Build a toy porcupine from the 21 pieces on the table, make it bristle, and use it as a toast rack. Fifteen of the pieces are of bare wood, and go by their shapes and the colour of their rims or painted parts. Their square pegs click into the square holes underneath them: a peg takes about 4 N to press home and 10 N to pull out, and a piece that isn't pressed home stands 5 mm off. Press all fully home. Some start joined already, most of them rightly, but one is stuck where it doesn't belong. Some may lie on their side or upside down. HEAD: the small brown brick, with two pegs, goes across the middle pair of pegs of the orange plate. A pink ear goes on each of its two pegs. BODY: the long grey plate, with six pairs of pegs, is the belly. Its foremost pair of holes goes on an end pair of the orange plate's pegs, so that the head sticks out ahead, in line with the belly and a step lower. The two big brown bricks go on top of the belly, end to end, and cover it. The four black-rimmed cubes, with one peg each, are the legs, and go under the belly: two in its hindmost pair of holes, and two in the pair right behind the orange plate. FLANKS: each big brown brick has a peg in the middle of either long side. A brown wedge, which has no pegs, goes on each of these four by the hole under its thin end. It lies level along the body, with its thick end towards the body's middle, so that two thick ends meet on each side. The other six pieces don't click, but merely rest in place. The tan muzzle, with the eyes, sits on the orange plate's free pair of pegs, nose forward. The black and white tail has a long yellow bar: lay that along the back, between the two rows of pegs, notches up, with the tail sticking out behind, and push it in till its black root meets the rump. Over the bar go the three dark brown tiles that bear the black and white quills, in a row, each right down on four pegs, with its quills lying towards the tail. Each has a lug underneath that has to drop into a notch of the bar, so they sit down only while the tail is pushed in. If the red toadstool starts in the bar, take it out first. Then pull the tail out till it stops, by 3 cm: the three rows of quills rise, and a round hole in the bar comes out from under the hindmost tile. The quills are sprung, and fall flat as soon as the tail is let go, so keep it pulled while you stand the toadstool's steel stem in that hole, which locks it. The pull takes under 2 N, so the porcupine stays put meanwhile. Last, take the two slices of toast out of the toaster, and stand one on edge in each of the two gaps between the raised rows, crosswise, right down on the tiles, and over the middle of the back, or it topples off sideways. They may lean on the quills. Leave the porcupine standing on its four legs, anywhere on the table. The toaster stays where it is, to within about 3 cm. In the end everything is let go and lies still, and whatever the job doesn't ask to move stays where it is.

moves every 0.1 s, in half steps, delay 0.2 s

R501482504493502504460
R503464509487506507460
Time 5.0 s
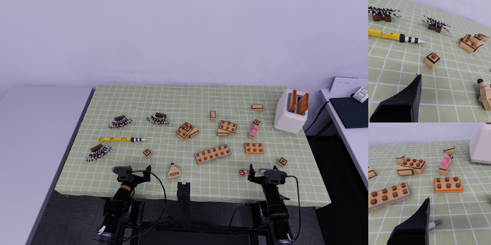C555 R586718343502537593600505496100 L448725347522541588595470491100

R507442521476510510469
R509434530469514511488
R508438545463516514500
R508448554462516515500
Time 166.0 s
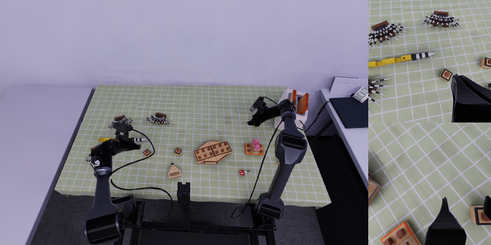C555 R590731418453584525562511578053 L439706369520575563597494476000

R549524508503498494500 L506504497
R538520505 L504504499
R530520502 L504506499
R524520502500498497500 L503504500
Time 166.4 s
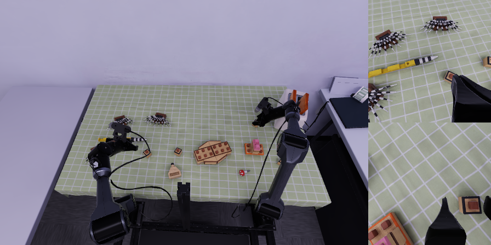C555 R597734419455585527562508578053 L438706369521573565596498471000

R524522502 L503502500
R524522502500498497500
R523520500
R523518500500498497500
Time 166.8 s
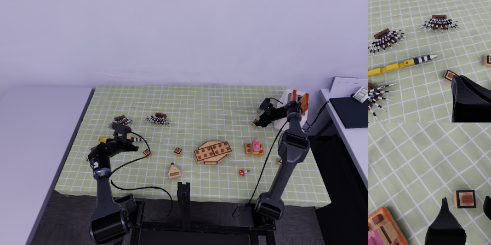C555 R601735420456586527562507578053 L439706368522574564596497471000

R523518500
R520518500
R513516499
R507512499
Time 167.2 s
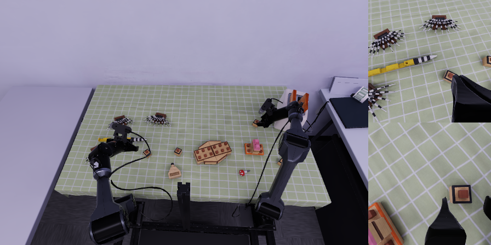C555 R603737420457586527561506579053 L439706368522573564596497471000

R506510500
R504510499
R504510499
R504508499
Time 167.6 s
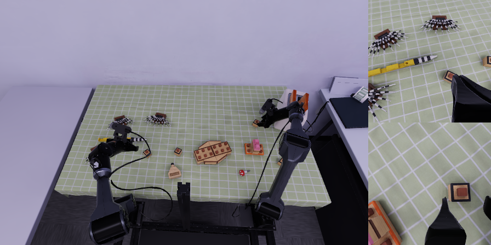C555 R604738420457586527561506579053 L439706369521573564596497471000

R504506499
hold
hold
hold
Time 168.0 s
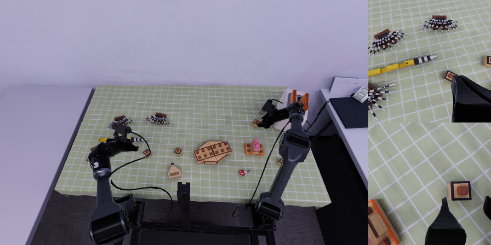C555 R605739420457586526561506579053 L439706369521573564596497471000

hold
R493512504
R487522510
R483530514
R480534514
R479532515
R480526514
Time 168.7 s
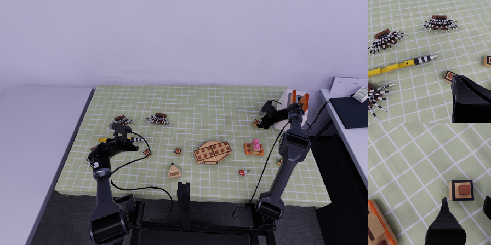C555 R605742420457587526561507579053 L439706369521573564596497471000

R483518511
R484516510
R484516510
R484516510
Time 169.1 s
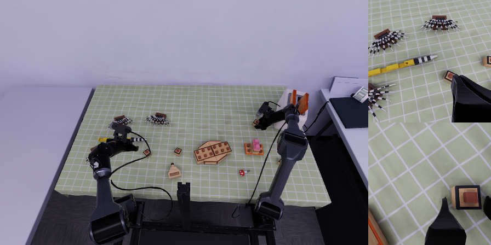C555 R603745421457587525560507579053 L439706369521573564596497471000

R484514510
R486514508
R487510507
R489506505
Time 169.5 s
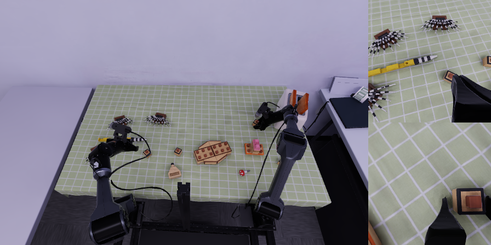C555 R602748422458587525561507579053 L439706369521573564596497471000

R490502504
R491502506
R493502504
R494500503
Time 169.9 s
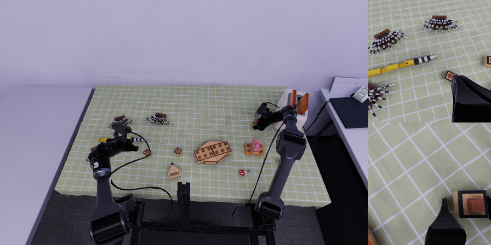C555 R601748423457587525561507579053 L439706369521573564596497471000

R499500501500500500460
R500500500500500500460
R500500500500500500462
R500500500500500500470
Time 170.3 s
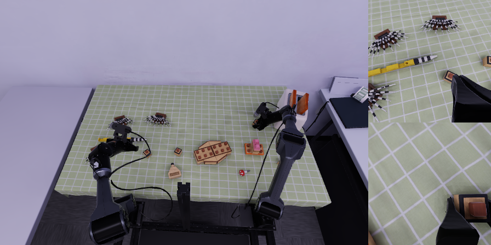C555 R600749423457587526561507579035 L439706369521573564596497471000

R500500500500500500470
R500500500500500500470
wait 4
R500488500 L501506501493492498540
R501476499 L501514504486484497540
R477464497 L503522509479476495540
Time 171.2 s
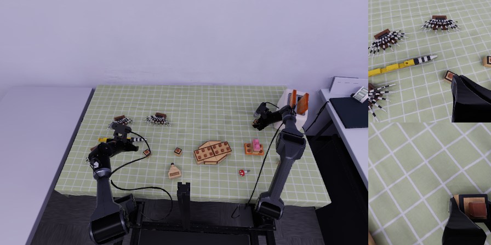C555 R600749423457587526561507579031 L439706369522574564596497472005

R455454497501504499490 L500524511475470494522
R432454493 L500528514472466494509
R422464492503506500490 L501530513470464495500
R422474492503508500490 L501532513470464495500
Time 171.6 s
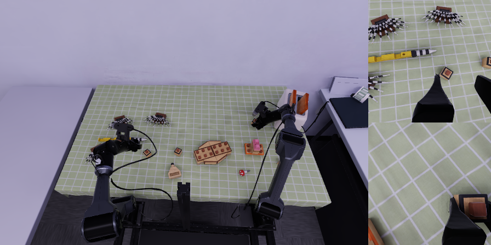C555 R596745422457586526561507579031 L441709369517580558598491484052

R424478493503508500490 L501534513469464494500
R422480495503508500490 L504534510469466494500
R421480496503508500490 L504536507468466495500
R419482495503510500490 L506538506468466495500
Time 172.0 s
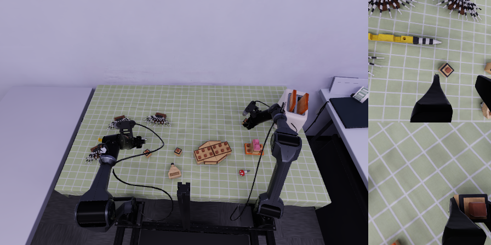C555 R582742420458587527563507578031 L442715372510588546599486506053

R419484495503510500490 L506538506466466494500
R421486496503510500490 L506538506466468494500
R422486495503508500490 L506540506468468495500
R422488495503508500490 L507540504468468495500
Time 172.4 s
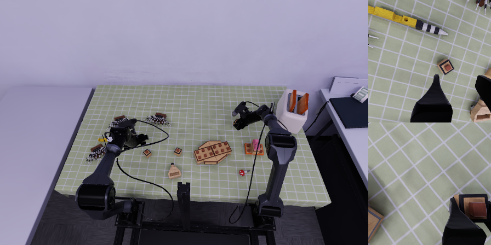C555 R568741419459587528565507575031 L444721374507594532595484527053

R424490493504508499490 L507540504466468494500
R425492495504508499490 L507540504466468494500
R425494495504508499490 L506542503466468494500
R425496495504508499490 L510544502466466494500
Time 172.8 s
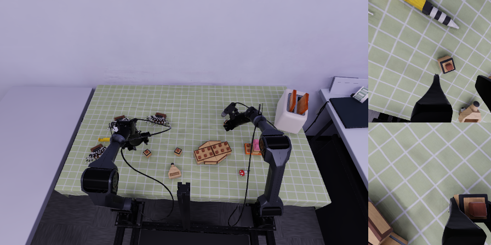C555 R554741417459586530568507573031 L445728376506598517587487547053

R427500493504508499490 L510546502466466494500
R453496498504504499490 L504532499476476495500
R459496498504504499490 L506532497479478495500
R460498499 L506532497479480495500
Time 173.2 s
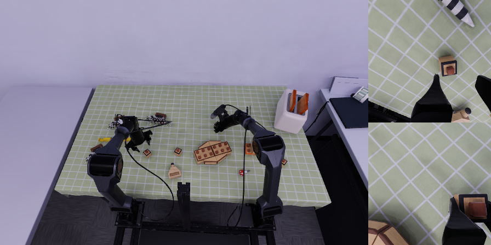C555 R540742415460586531570507571031 L446735378508600502577492563053

R462500501503506497490 L504534499477480494500
R473500501 L500524497483486497500
R479504501 L497512497490492498500
R482504504 L496504496494496500500
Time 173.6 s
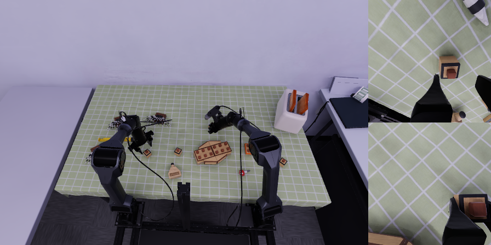C555 R533743414460586532572507570031 L448741378511599494570497571053

R483504505 L494500497494498500500
R484504507504504499490 L494500497
R484502507 L494500497
R486502505 L496502496
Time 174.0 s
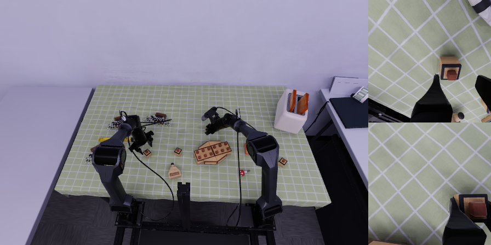C555 R530744414461586532572507569030 L448742378512599492569498573053

R487502504
R489502505
R494500506
R498498507
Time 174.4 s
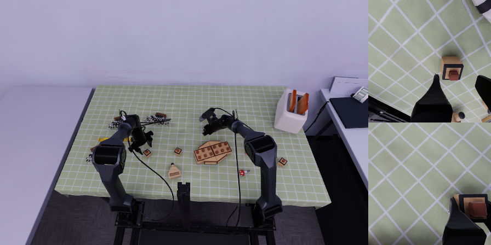C555 R527745413461586533573507568030 L447742377512599490568499573053

R503496509
R503494509
R503494509
R503494509
R501494507
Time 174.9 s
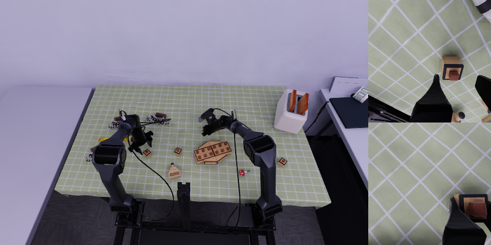C555 R526746413461586533573507568030 L447742377512599490568499573053

R500494506
R500496506
R499496504
R500496503
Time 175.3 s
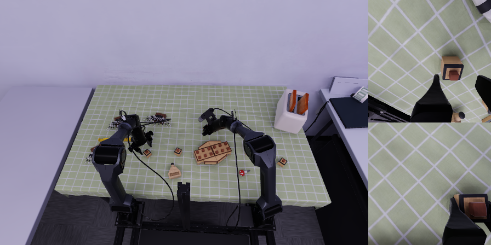C555 R527746413462586534573506568030 L447742377512599490568499573053

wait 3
R500504500 L501512499
R499508501 L501524499
R499510501 L504536499
R500510500 L507540496
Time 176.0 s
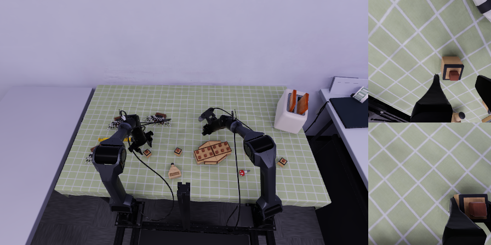C555 R526745414462586534573505568030 L447742377512599490568500573053

R499508499 L507538496
R499506499 L507532496
R499506499 L507526496
R499508496 L509522497
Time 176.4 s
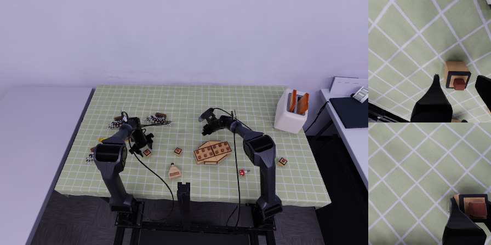C555 R527746414462586535573505568030 L447748377512599489567500574053

R499510496 L510522496
R499512496 L509522494
R500516494496502501490 L509520494
R500518492 L507518496
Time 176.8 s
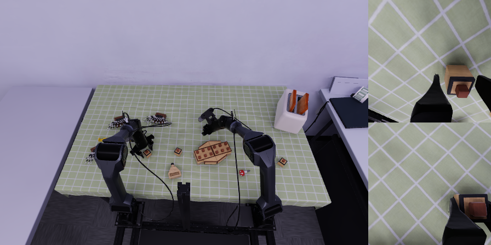C555 R527746415462586535573504568030 L448750377512599489567500574053

R500516492 L507514496
R500510492 L507510496
R500508492 L507506496
R500508492 L507506496
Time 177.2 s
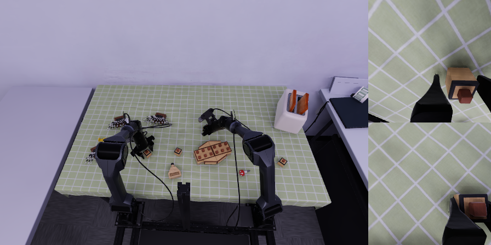C555 R526748415462586535573505568030 L448752376512599489567500574053

R500508492 L506506497
R502508493 L504504499
R500506494 L501502499500502500460
R500504497 L501502499500502500460
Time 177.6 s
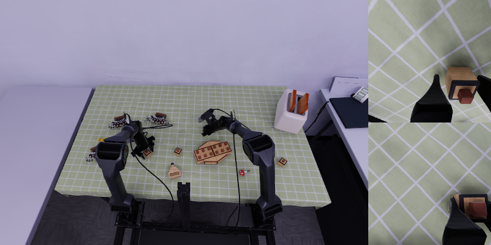C555 R527748414462586534574505567030 L448753376512599489567500574053

L501502499500500500461
L500502500500500500470
L501502499500500500470
L500500500500500500470
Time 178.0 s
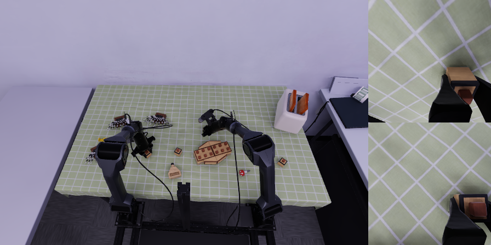C555 R527749414462586534574506567030 L448753376512599490567500574031

L500500500
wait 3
R500500500500500500515 L500488500
R500500500500500500515 L497476500
R507490496500500500513 L515460504500496500490
R511480492 L532444513503490500490
R519456482 L552446519503486500490
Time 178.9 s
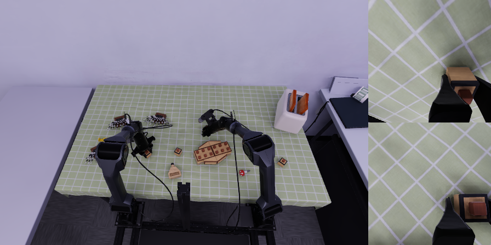C555 R527749414462586534574506567044 L449752376512599489568500574031

R523432475 L563454522503482500490
R533422471499500499510 L570466524501480499490
R543422469496500496510 L572474522501478499490
R556434465493500493505 L573486521500478497490
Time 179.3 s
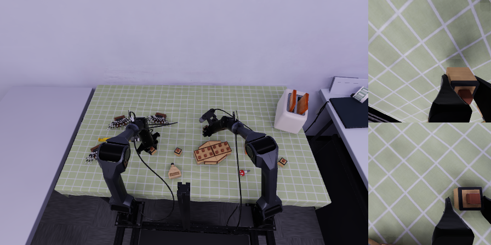C555 R528743411461586534573506568046 L457747379512599492563499577031

R564444460493500493500 L573492521500478497490
R573456457492500491500 L575500519500480497490
R574462456493498493500 L575504519501480499490
R577466456493498493500 L570514518503480497490
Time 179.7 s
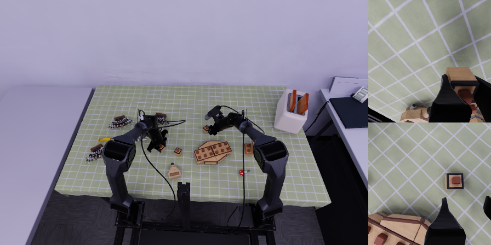C555 R535732406463587532573506568053 L469746381514599493555498583031

R578470454493496493500 L569520517504480499490
R578472454493498493500 L545512515506486497490
R577474453493498493500 L525500514504490499490
R578478452493498493500 L507492516504494499490
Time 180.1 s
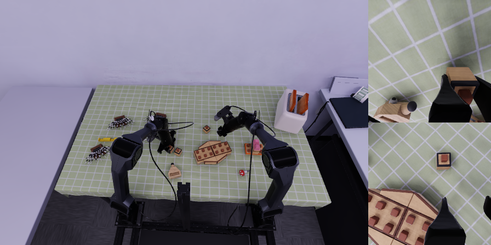C555 R547727400466589529574506568053 L480750382514599493548499588031

R578480452492496491500 L501490513
R581484452492496491500 L501490513
R580486450492496491500 L501490513
R580488450493496493500 L501490510
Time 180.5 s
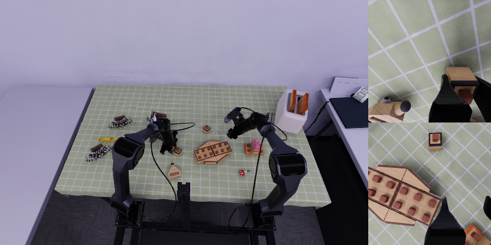C555 R559724394468591526574506567053 L482751382514599494546499589031

R580490450493496493500 L498494507
R580492450493496493500 L497496503
R579492449493496493500 L497498503
R579494449493496493500
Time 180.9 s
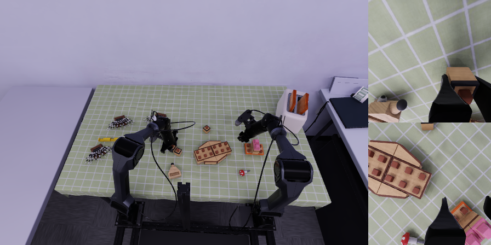C555 R573722387471593524573506568053 L482750384515599496545497589031

R579496449490496493500
R577498447490496493500
R579500446490498493500
R577502447492496494500
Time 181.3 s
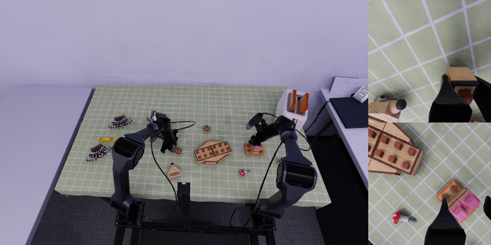C555 R584721381473594522573505568053 L482750384515599496545497589031

R577504447492496494500
R577508447490496493500
R576510446490496493500
R574516447490496493500
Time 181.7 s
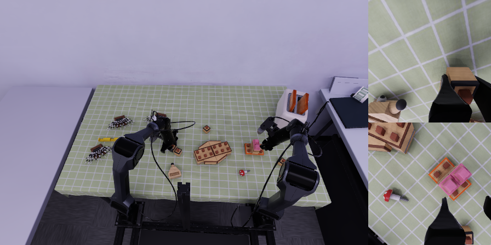C555 R597722375476595519573505568053 L482750384515599496545497589031

R573520446489496494500
R571528447487498496500
R570532449487498496500
R547524462490498498500
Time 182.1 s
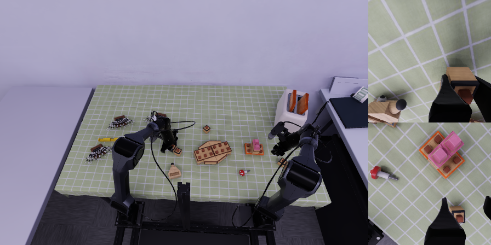C555 R609724368480597517573503569053 L482750384515599496545497589031

R539526468492498497500
R537530472492498497500
R539532471493498496500
R529524478494498497500
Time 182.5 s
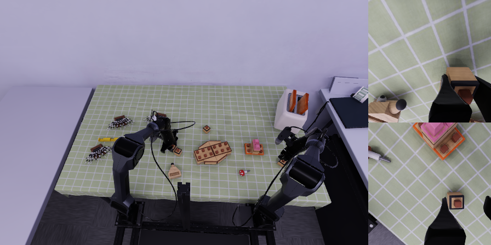C555 R617728364481597513572505569053 L482750384515599496545497589031

R520524483494498497500
R514526486
R513528487
R513524487
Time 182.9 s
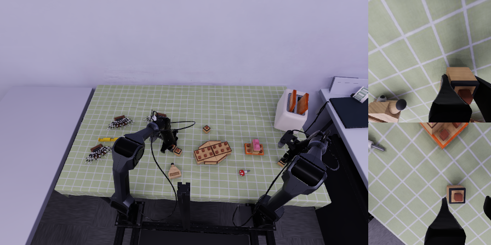C555 R621732361482598511571505570053 L482750384515599496545497589031

R511522489494500497500
R510520487
R510520487
R509518489
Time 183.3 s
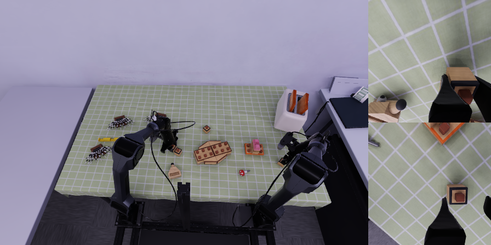C555 R622735361483598510571505570053 L482750384515599496545497589031

R506514489
R506508489
R504506490
R504504490
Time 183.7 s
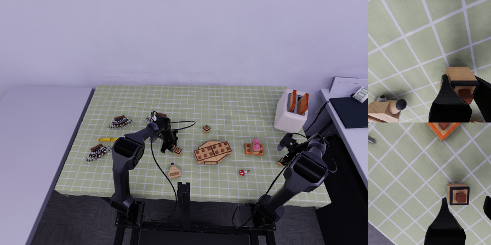C555 R622738361483598510571505570053 L482750384515599496545497589031

R504504490
R504504490
R503502492
R502502493
R500500497
hold
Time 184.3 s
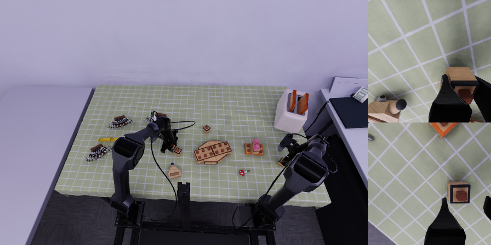C555 R623738360484598509571506570053 L482750384515599496545497589031

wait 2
R496510501 L500504497
R491518503500498500500 L500508497499502499490
R491532506 L503512494
R493536507 L502514493
R493536510 L502514490494500500490
